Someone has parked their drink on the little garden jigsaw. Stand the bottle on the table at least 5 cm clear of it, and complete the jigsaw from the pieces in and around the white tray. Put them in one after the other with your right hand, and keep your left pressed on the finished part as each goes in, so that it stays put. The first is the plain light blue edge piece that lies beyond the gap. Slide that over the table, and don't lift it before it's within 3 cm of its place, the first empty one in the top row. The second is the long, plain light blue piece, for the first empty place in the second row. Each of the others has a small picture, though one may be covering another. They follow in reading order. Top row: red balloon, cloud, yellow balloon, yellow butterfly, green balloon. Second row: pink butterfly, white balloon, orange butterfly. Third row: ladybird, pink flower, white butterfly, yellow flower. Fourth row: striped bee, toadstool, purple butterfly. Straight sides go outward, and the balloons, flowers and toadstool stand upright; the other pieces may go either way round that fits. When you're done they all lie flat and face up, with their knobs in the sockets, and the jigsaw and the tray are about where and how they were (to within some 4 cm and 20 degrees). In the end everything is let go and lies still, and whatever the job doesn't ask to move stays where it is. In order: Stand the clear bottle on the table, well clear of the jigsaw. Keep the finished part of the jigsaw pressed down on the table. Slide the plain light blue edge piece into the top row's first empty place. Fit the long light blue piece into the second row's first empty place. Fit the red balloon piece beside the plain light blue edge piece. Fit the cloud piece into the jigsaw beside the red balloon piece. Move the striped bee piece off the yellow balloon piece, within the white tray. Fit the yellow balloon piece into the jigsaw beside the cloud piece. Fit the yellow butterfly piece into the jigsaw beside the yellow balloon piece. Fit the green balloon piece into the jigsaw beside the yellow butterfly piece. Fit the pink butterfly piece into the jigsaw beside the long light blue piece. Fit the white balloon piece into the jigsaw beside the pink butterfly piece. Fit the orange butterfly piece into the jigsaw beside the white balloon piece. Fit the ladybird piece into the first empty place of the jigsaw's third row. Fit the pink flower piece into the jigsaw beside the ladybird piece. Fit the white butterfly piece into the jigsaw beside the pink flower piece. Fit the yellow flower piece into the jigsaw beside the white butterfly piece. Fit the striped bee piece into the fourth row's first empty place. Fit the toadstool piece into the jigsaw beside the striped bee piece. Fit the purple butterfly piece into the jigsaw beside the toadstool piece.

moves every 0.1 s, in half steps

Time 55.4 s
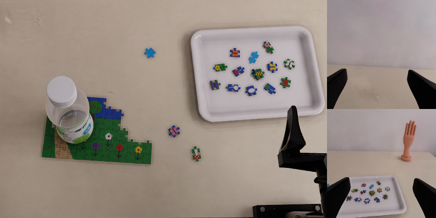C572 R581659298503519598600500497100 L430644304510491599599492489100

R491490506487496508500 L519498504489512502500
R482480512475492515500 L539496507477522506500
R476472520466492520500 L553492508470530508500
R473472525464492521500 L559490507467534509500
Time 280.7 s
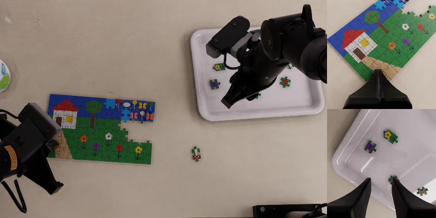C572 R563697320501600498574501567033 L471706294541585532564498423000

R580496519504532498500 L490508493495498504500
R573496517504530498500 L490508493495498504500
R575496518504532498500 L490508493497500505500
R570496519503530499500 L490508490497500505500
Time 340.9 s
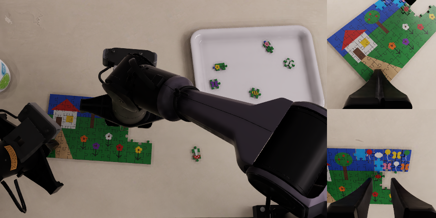C572 R507699304500600500600500494027 L471706294541585532564498423000

R566468538501482498493 L491508492
R576490538499484497500 L490508493497500505500
R580498536499484497500 L490508493
R580498539501484498500 L490508493
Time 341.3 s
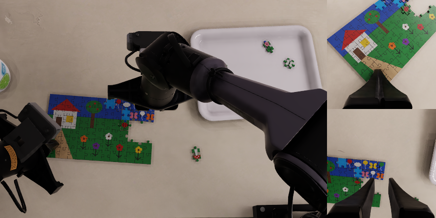C572 R519697311501600499600499502022 L471706294541585532564498423000

R578496542501482498500 L490508493497500505500
R550496530503488499500 L490508493
R550496530503486499500 L490508493
R559496534504486498500 L490508493497498505500
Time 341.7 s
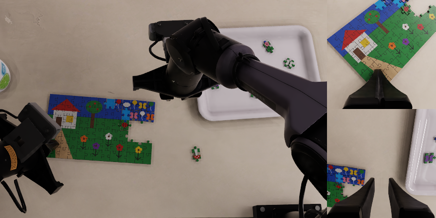C572 R529697316501600498600499508022 L471706294541585532564498423000

R572496543504482498500 L490508493
R553496532504488498500 L490508493
R553496532504486498500 L490508493
R561496535504486498500 L490508493495500504500
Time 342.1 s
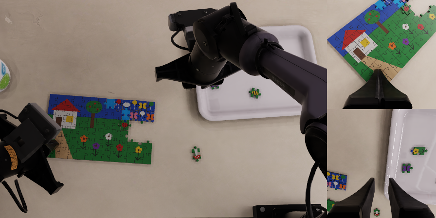C572 R538697321501600498599500514022 L471706294541585532564498423000

R574496541504482498500 L490508493
R554498530501486498500 L491508492
R554498530501486498500 L491508492
R561498535502486497500 L491508492497500505500
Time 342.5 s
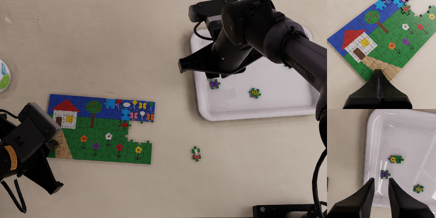C572 R548697326500600499598500521022 L471706294541585532564498423000

R572498543502484497500 L491508492497500505500
R552498534502488497500 L490508493
R553500532499486497500 L490508493497500505500
R560500537499486497500 L490508493
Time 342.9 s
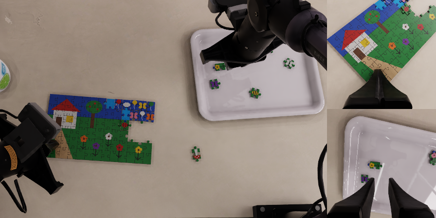C572 R558696332500600500596500527022 L471706294541585532564498423000

R574500544499484497500 L490508493
R554500530499488497500 L490508493
R556500529499486497500 L490508493
R556500532498486496500 L490508493
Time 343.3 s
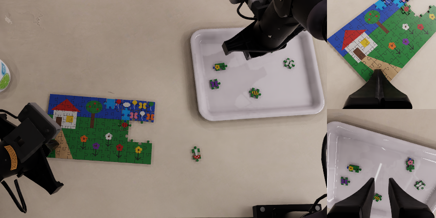C572 R567696338500600501595500533022 L471706294541585532564498423000

R559500534498486496500 L490508493
R553500529498488496500 L490508493
R543506522498486496500 L490508493
R535508517498486496500 L490508493
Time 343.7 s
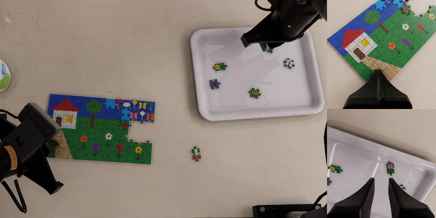C572 R575697342500600500592500538022 L471706294541585532564498423000

R529510515499486497500 L490508493
R524508512499488497500 L490508493
R516506509499490497500 L490508493
R510510507499492497500 L490508493497500505500
